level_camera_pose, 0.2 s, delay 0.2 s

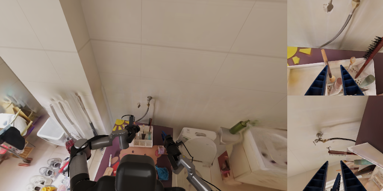R 182 1024 539, -26 26 93, -5 96 -29, 26. L -41 1061 630, 25 60 76, 97 -20 -16, 26. Camera 1229, 2 73 68, 100 -3 0
R546756385474526593495596471026 L490765408525560576597480484026

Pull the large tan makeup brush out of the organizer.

L484764409524560576597478488027
